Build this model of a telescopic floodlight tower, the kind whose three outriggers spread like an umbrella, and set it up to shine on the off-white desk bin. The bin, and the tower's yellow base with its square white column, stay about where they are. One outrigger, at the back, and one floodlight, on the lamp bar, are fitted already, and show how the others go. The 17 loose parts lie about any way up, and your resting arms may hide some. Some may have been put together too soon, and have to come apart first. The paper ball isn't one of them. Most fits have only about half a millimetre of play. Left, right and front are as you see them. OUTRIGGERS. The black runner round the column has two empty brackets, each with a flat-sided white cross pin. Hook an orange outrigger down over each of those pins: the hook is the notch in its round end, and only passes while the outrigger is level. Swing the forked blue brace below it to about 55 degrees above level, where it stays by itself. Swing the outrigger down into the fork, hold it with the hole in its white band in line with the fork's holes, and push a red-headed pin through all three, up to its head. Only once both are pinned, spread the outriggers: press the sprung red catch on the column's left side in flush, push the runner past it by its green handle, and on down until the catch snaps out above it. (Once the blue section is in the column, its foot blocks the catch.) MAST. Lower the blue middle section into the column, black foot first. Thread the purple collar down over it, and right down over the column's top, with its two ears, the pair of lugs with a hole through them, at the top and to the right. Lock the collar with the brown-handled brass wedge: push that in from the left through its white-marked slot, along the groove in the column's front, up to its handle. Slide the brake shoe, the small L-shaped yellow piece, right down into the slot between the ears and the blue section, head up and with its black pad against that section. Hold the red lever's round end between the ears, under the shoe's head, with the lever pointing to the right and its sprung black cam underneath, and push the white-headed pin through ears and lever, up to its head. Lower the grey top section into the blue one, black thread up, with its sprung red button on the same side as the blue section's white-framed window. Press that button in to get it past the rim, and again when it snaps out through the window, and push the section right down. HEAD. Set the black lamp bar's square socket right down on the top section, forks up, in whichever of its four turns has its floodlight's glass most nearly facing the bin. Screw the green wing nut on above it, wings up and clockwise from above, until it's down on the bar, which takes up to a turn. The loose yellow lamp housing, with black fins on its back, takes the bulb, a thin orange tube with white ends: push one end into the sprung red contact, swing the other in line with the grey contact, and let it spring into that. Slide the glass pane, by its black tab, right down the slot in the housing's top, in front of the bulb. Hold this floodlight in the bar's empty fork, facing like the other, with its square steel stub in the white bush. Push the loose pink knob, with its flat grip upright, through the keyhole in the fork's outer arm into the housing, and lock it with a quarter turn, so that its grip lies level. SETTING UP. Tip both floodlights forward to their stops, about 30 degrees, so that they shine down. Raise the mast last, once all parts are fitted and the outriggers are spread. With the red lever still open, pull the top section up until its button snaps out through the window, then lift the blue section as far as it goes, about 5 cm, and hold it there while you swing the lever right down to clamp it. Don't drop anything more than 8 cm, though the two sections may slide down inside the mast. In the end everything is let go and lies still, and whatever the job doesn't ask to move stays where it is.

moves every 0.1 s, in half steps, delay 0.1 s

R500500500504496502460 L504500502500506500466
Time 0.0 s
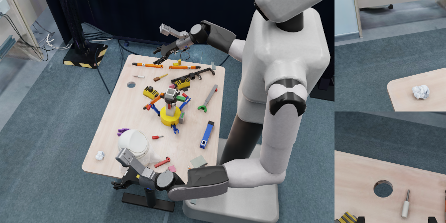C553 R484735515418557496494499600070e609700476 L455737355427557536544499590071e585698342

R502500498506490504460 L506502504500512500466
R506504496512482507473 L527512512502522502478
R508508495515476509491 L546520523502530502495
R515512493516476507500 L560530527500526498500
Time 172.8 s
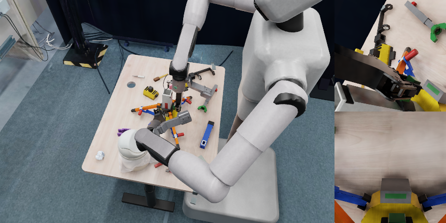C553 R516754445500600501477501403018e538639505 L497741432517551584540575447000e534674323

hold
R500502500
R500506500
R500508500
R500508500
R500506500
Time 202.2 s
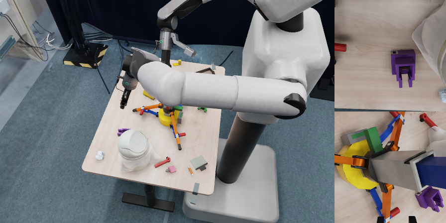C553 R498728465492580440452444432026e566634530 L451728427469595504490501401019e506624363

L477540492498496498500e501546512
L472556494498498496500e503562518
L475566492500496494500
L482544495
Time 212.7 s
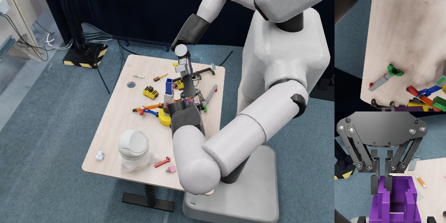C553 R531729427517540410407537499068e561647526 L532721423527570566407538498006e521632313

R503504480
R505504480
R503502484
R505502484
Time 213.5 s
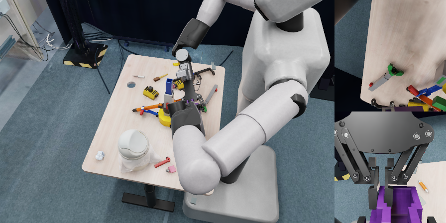C553 R532731422518540410407537499068e560650524 L532721423527570566407538498006e521632313

R502500496500500500473
R500500498500500500482
R500500498500500500489
R500498498500500500489
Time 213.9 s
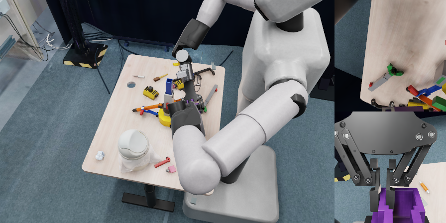C553 R532731421518540410407538498053e560650524 L532721423527570566407538498006e521632313

R500498498500500500489
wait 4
L500500500500500500514
L500500500500500500513
L500500500500500500510
hold
hold
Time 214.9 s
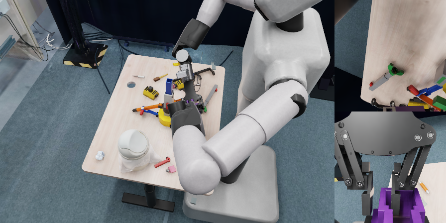C553 R532731421518540410407538499053e560650524 L532721423528570566407538499017e522631313

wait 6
L497488486
R500500498 L494474471
L489464463500500498500
L485460463502498496500
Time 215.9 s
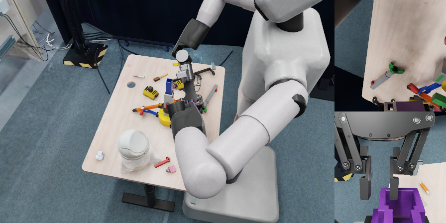C553 R532731421518540410407538498053e560650524 L531716419529570566408539499018e525630309

L484474479507486490500
L486488495513476483500
L488496501516474479500
L482500501516474477500
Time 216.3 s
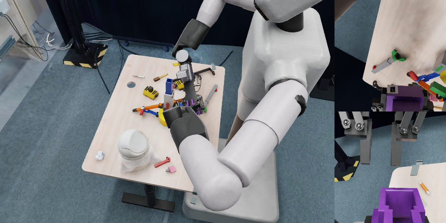C553 R532731421518540410407538498053e560650524 L528711417526561575413548491018e530630304

L476496504516474477500
L471494506514474477500
L465490509516474479500
L461490511516474479500
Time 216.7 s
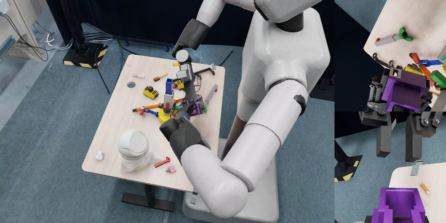C553 R532731421518540410407538498053e560650524 L523709419520549585423561483018e533632302

R498478502498502502490 L457490511516474477500
R496456502496504504490 L457488513516474477500
R489438507493506508490 L461490511513478481500e504522498
R485428511491506509490 L467490510511482485500e504520500
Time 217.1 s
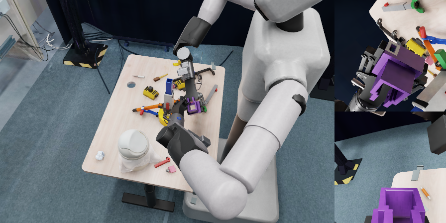C553 R533726421516538409407536499053e563648526 L514706422510535593437575478018e533635302

R483430513491508509490 L469490508511482485500
R477432516491508511490e544484525 L469490510511482487500
R470434522491510513490e544488523 L469492512511482485500
R470440526491510513490 L469492510511484485500
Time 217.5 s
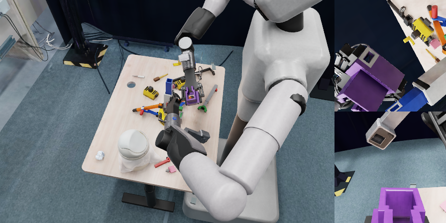C553 R528710424507532406404529502053e570643531 L506702425499526597450584477018e533638302

R464448531489510513490 L469492510509484487500
R451454538487512515490 L467490510509482487500
R449464542489512515490 L471492510511484485500
R446478546487512515490 L471494510511484485500
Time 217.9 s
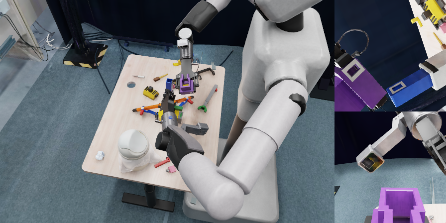C553 R520701430498524403402520507053e575641533 L499700427490518598462590479018e532640304

R442488550485514517490 L469492512511482485500
R446498546489514515490 L473492510511484487500
R449502542487514517490 L471494510511480483500
R451506540485514519490e499536492 L469492510513478481500
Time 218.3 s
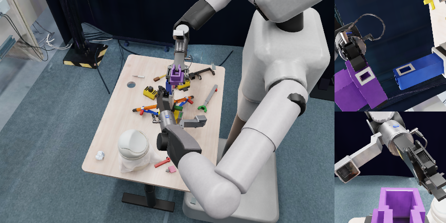C553 R510698438488514402401510514053e576643533 L493697429479512597473595482018e532643305

R468512530489510511490e503532492 L483494509509486489500
R481518517489510509490 L483494509511486487500
R487522511489510513490 L475492510515478481500
R493520508493508508490 L489496509509486487500e506522502
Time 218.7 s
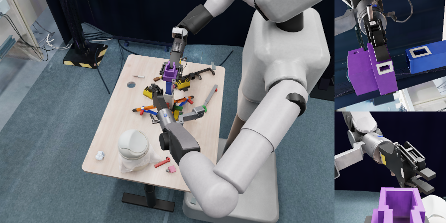C553 R504700443478501402402500522053e575649531 L486695430464506593488599489018e531646306

R496520504 L497498508509490487500e508520501
R498520504 L490498503511484485500
R498522502 L494498504509486487500
R500514502 L502498504507494492500
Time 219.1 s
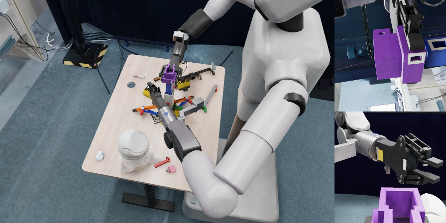C553 R504704444477500403403500523053e574652530 L484694431457504590497600494018e532649307

R500512502 L500500502507492492500
R500514502 L498502502507488490500
R500518502 L502500504507490490500
R500518502 L502500504509490489500
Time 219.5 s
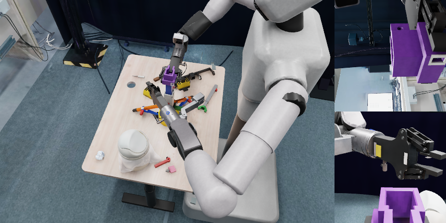C553 R503706444477500403403500523053e574653529 L483694431451502587502600499018e532651307

R500514502 L502500502507492492500
R502508502 L504502502
R502504502
hold
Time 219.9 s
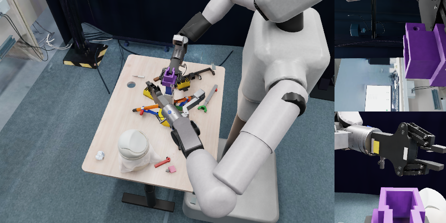C553 R503708444477500403403500523053e573654529 L483694431447501585506600502018e533653308

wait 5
R500506502
R500512502498498500490
R500510500
R498508498
R498504500
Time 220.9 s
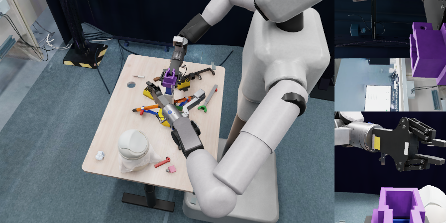C553 R504710444477500403403500523053e572656528 L483694431447501585507600502018e533653308

R498506500
R498508500
R498510498
R498512498
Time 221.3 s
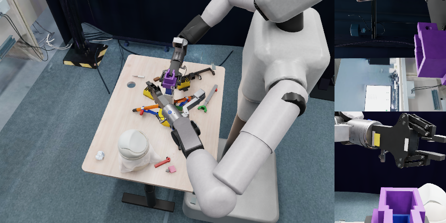C553 R504712444477500403403500523053e571657527 L483694431447501585507600502018e533653308

R498510498
R498510500
R498512500e506516494
R498512500e506516494
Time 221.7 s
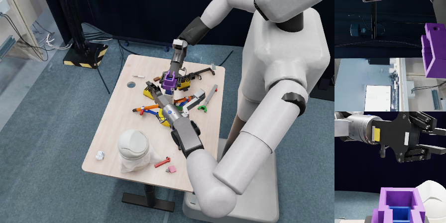C553 R504715444478500403403500522053e571659526 L483694431447501585507600502018e533653308

R498512498
R498512498
R498510498
R496510500
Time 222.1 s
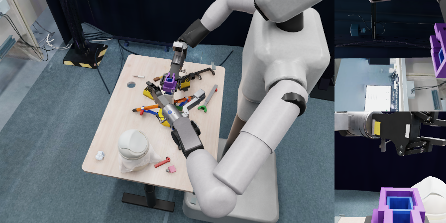C553 R504718444478500403403500522053e571661524 L483694431447501585507600502018e533653308

R496512500
R496510500
R498510498
R498510500
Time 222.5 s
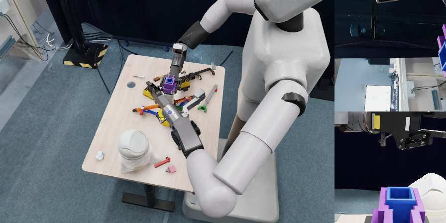C553 R504720444478500403403500522053e570663523 L483694431447501585507600502018e533653308

R498510500
R496510500e507516492
R496512498e507518492
R496510498
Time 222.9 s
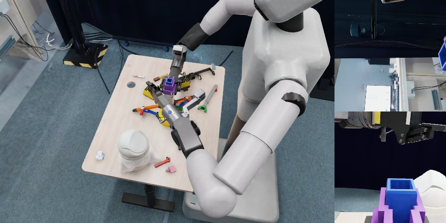C553 R504723444478500403403500522053e570665522 L483694431447501585507600502018e533653308

R498508498
R498504500
R498508500
R498512500
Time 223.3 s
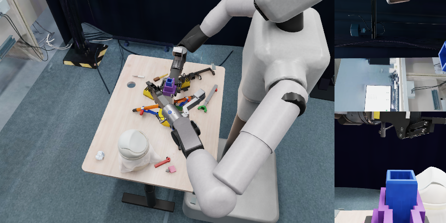C553 R504725444477499403403500523053e570667521 L483694431447501585507600502018e533653308

R498510500
R498510500
R498512500
R500512500
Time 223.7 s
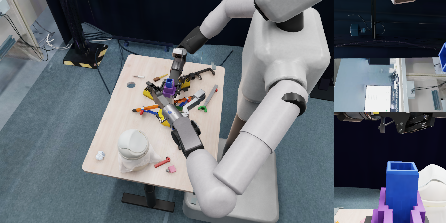C553 R504727444478499403403500522053e570668519 L483694431447501585507600502018e533653308

R500508500
R498508500
R498508500e509514493
R500508500e508514495
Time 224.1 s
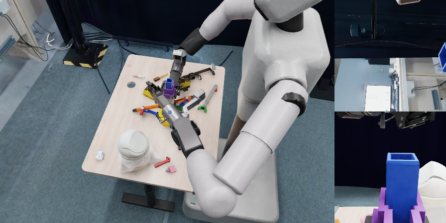C553 R504728444478499403403500522053e569670518 L483694431447501585507600502018e533653308

R498506500
R500506500
R500500500
R500500500500500500490
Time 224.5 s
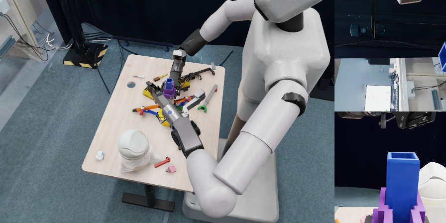C553 R504729444478499403403499522053e570671517 L483694431447501585507600502018e533653308

hold
hold
hold
hold
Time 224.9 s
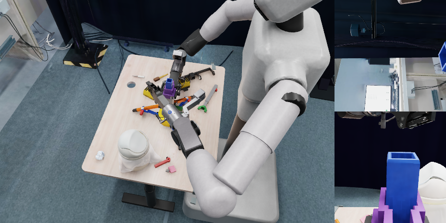C553 R504729444478499403403499522053e570671517 L483694431447501585507600502018e533653308

R500500500500500500514
R500500500500500500510
R500500500500500500507
hold
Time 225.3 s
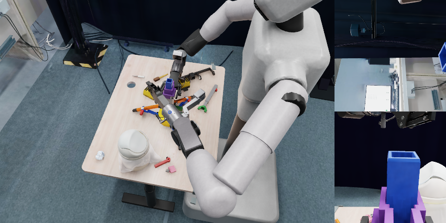C553 R504729444478499403403499522062e571671517 L483694431447501585507600502018e533653308

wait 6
R503500518
R507500539
R510510561506504496500
R513518571510508495500
